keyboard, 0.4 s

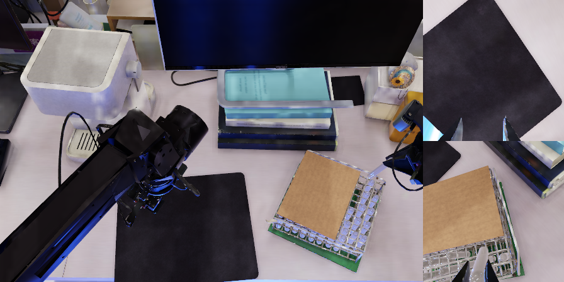R 319 690 395, -62 74 27, 61 23 76, 10. L -122 674 339, -15 95 27, 53 -15 83, 29. Camera 866, -3 84 55, 100 4 0

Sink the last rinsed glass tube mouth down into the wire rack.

R> d10 f12 w3 i2 q6 l9 x6
